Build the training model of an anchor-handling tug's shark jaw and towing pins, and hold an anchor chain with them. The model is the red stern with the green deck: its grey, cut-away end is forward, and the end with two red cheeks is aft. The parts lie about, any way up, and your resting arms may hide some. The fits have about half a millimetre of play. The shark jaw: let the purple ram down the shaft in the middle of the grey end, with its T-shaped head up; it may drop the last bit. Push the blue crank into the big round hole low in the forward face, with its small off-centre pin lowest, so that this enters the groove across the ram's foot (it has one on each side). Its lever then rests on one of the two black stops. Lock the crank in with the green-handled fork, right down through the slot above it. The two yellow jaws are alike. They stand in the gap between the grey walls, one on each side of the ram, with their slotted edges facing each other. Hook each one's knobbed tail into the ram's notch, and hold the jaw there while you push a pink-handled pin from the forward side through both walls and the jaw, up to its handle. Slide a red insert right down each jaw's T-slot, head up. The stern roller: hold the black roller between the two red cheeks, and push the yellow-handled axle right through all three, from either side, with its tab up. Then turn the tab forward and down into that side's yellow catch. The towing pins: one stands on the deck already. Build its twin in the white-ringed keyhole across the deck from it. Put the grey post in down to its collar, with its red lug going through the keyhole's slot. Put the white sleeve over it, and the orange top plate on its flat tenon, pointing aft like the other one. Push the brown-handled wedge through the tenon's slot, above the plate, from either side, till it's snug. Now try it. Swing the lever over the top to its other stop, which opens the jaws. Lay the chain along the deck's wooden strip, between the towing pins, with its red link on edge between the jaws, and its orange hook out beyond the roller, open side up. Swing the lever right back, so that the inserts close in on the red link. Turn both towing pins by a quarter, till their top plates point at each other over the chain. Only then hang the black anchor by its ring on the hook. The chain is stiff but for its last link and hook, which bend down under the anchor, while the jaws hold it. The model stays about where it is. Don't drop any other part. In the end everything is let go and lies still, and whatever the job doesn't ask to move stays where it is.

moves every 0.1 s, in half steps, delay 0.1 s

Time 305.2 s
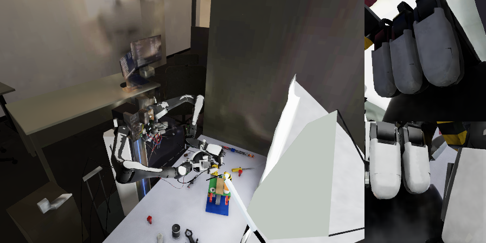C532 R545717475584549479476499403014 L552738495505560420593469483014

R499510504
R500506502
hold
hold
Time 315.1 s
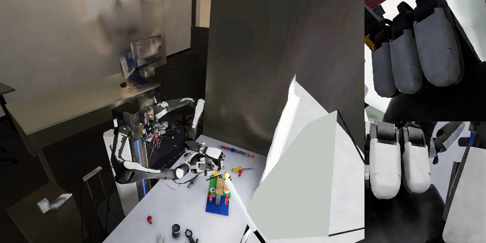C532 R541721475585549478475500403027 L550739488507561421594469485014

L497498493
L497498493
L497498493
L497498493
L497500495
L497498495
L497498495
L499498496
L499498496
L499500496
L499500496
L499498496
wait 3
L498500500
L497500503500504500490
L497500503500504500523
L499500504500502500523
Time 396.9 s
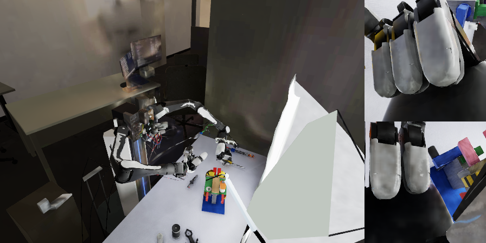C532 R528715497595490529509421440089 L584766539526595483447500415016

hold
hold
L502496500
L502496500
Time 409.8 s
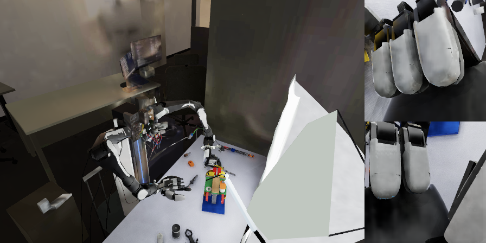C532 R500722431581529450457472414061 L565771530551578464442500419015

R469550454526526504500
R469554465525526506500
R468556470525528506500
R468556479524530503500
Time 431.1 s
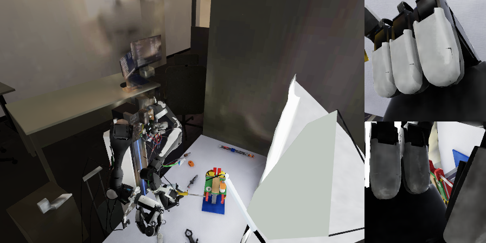C532 R461725386523592467404528510041 L499737446577523559494595471015

L508502500
L508502500
L510502500
L510502500498502498490
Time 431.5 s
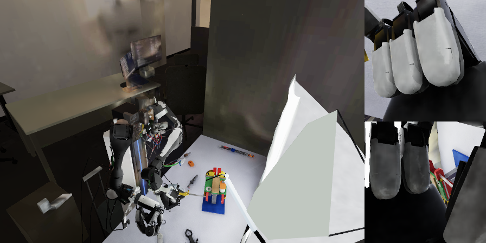C532 R461725386523592467404528510041 L500737446577524559494595470015

L510504500
L506502499
L504500499
hold
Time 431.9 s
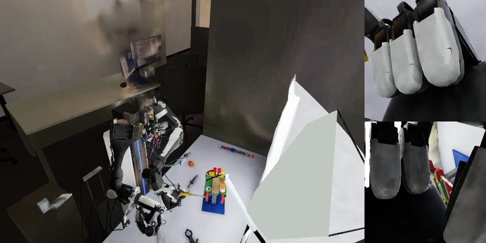C532 R461725386523592467404528510041 L501738445578524559494595469015

hold
R509504504500494502490
R519508508500488502490
R532506511494478501490
R543500507488474499490
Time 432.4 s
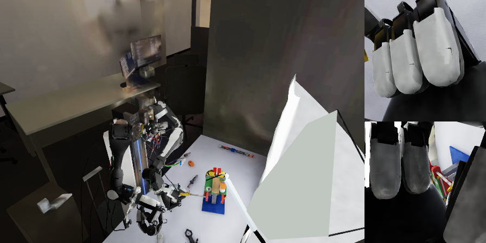C532 R464726387524592468404527503041 L501738445578524558494595469015

R550490505484470497490
R553484503480470496490
R552476497475472494490
R552470495475472492490
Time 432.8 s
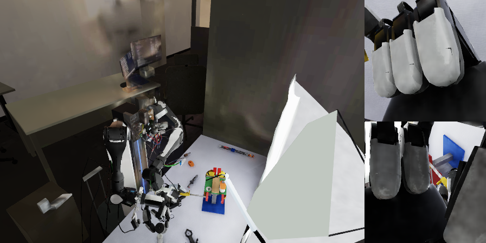C532 R473724389532587462406526480041 L501738445578523558494595469015

R550466497473474492490
R548462494471476492490
R546462496471476492490
R544458495470478489490
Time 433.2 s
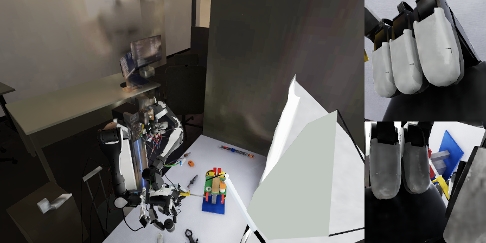C532 R481718389543578454412525460041 L501738445578523558494595469015

R542456495470480489490
R542456497472480490490
R539454498470480487490
R537450498469480485490
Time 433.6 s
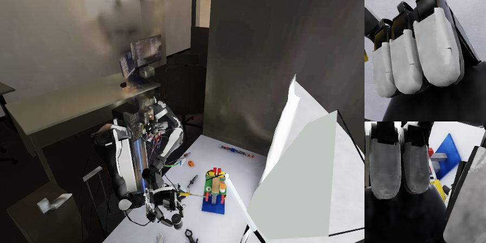C532 R491708389557562446422519440041 L501738445578523558494595469015

R534452501468482487490
R533454501468482487490
R530454503470482485490
R530454504469484483490
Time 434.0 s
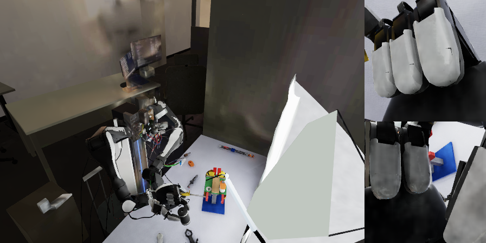C532 R497699390569544443433510426041 L501738445578523558494595469015

R529456506469484483490
R526458510470484485490
R526460512469484485490
R526462514469484483490
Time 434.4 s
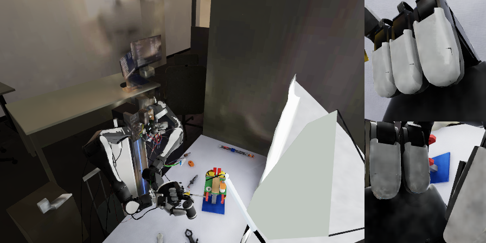C532 R502691392580524445444499417041 L501738445578523558494595469015

R527468516469482483490
R529472519469482483490
R532476523470482485490
R533480528470482485490
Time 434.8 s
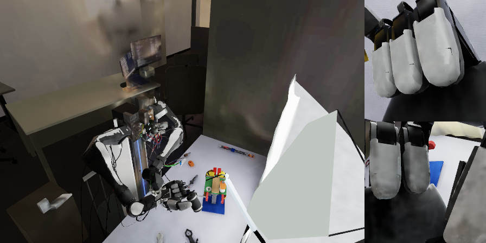C532 R507685396588504453454485413041 L501738445578523558494595469015

R536486532470482485490
R539492535470482487490
R544500540470480489490
R548506543470478489490
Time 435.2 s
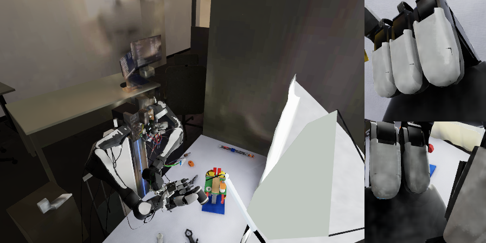C532 R513683403593488466464468412041 L501738445578523558494595469015

R551512546469478493490
R554518551470480496490
R554522553470480496490
R554528553468480497490
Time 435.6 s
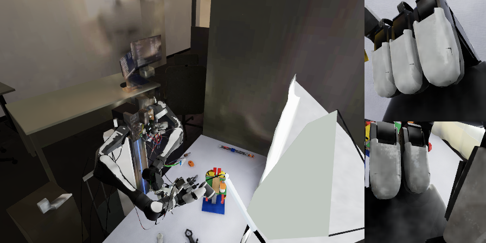C532 R521687412597479485476450417041 L501738445578523558494595469015

R551534548467480501490
R547536547467480501490
R540540542467482501490
R537544539469482501490
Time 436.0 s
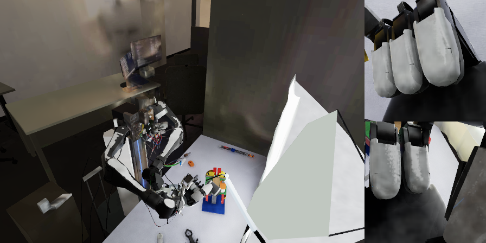C532 R528694421598479503488431429041 L501738445578523558494595469015

R532548532469482501490
R529550525467482503490
R524552520467482503490
R521550517467482503490
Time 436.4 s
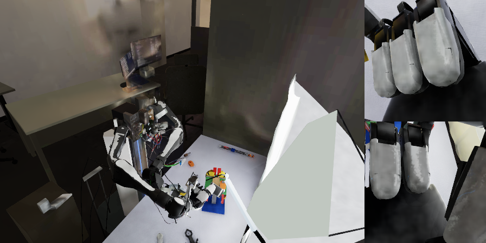C532 R532705426597484520498416446041 L501738445578523558494595469015

R516554512467482503490
R513552507467482501490
R508552500469482501490
R505552497469482503490
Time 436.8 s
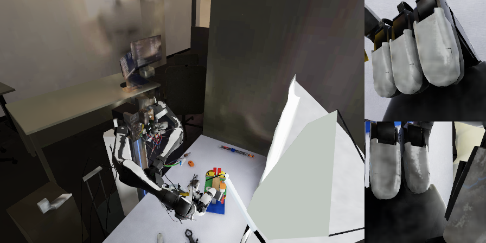C532 R533715427594492534504406465041 L501738445578523558494595469015

R504552491467482503490
R503548488467482501490
R505542487467482499490
R503534488471484500490
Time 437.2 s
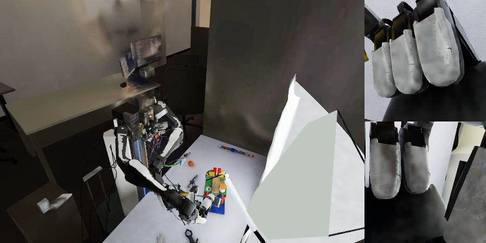C532 R532726424587505549510401492041 L501738445578523558494595469015

R506520493480490500490
R507514497480488498490
R506514499479486495490
R506512499480488496490
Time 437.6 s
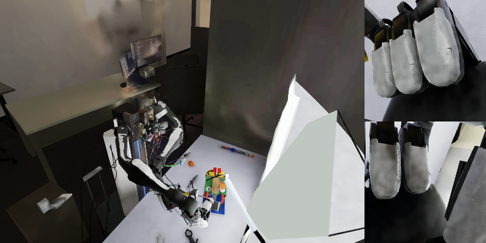C532 R531731422582514556510401510041 L501738445578523558494595469015

R506506499480490496490
R506502501479490495490
R508498508485494495490
R506498510493498496490
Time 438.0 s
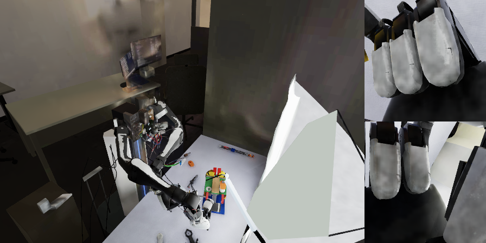C532 R531734422578520560508403523041 L501738445578523558494595469015

R503500513
R503502513
R504502509
R503502505
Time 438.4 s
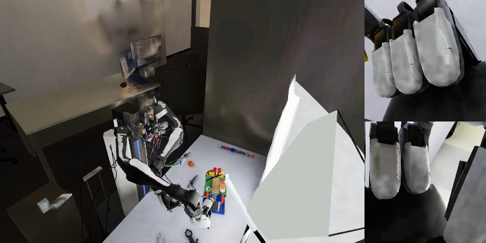C532 R532734424578521560506404526041 L501738445578523558494595469015

hold
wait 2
R503498503501498496490
R505496507503496495490
R505498507
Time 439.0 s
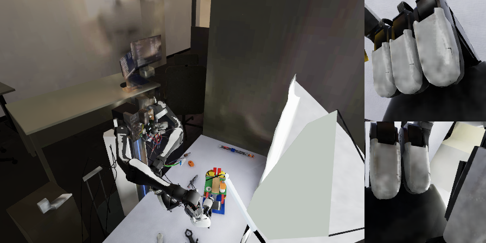C532 R533733425577520560505403525041 L501738445578523558494595469015

R503502507
R502504509
R502504511
R502502511
